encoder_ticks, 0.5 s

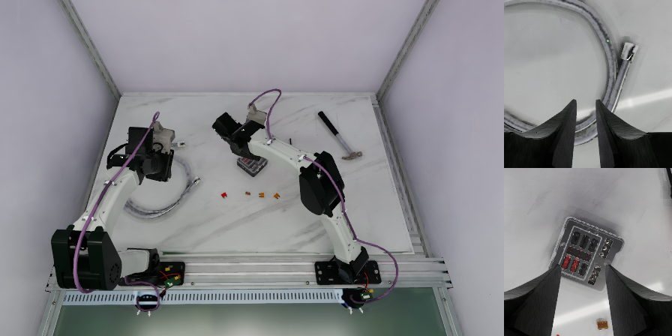R joints 46 128 114 -56 38 60, 399 -4 95, 62 -23 -75, -35 -94 0, 49. L joints -3 72 53 -38 7 10, 294 276 118, 54 -14 -83, -25 -97 0, 22. Camera -169 5 945, 50 -1 -86, -1 -100 1
2568,3504,3340,1410,2477,2730,49,2012,2869,2655,1620,2124,2158,22

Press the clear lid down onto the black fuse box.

2516,3262,3084,1530,2414,2597,50,2012,2869,2655,1620,2124,2158,22
